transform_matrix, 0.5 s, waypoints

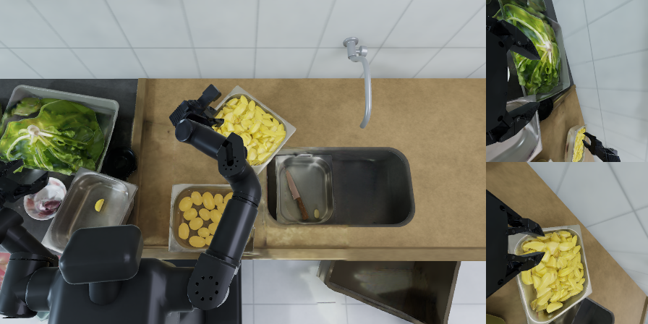R 612 -198 325, 31 -38 -87, -79 -62 -1, 42. L 385 435 419, 76 -32 -57, -41 -91 -4, 103. Camera 89 -307 1548, 26 0 -96, 0 -100 0
right matrix: 0.534 -0.786 0.310 0.612 -0.686 -0.618 -0.385 -0.198 0.494 -0.007 -0.869 0.325; gripper: 0.042
left matrix: 0.506 -0.409 0.759 0.385 -0.261 -0.912 -0.317 0.435 0.822 -0.037 -0.568 0.419; gripper: 0.103

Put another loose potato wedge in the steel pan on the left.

right matrix: 0.503 -0.813 0.293 0.614 -0.705 -0.582 -0.406 -0.211 0.500 -0.002 -0.866 0.319; gripper: 0.041
